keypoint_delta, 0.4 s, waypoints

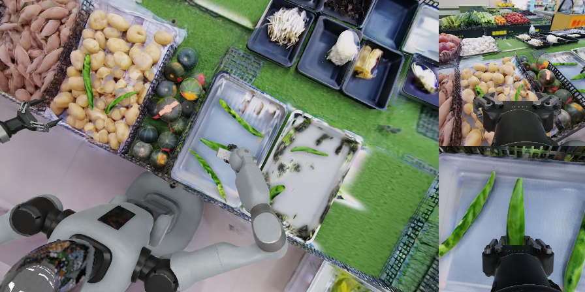R 40 1376 58, -17 97 18, 34 -11 93, 38. L -650 1068 213, 62 57 54, 67 -3 -74, 102. Camera 1354, 0 100 6, 100 0 0

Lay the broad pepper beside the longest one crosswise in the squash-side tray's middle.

R499504502521498533496506463
